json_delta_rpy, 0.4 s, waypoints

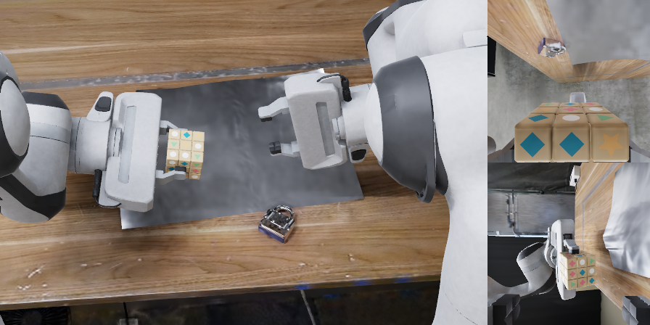R 463 -86 204, 0 98 -20, -1 -20 -98, 78. L 460 58 166, -9 -99 -14, 99 -10 5, 56. Camera -182 14 1080, 56 -5 -83, -9 -100 0

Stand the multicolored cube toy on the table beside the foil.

{"right": {"position": {"x": 19.7, "y": 12.6, "z": -12.4}, "rotation": {"roll": 7.5, "pitch": -0.6, "yaw": 0.0}}, "left": {"position": {"x": 21.2, "y": -22.9, "z": 20.1}, "rotation": {"roll": -8.2, "pitch": 3.6, "yaw": 5.2}, "grip": 0.19}}
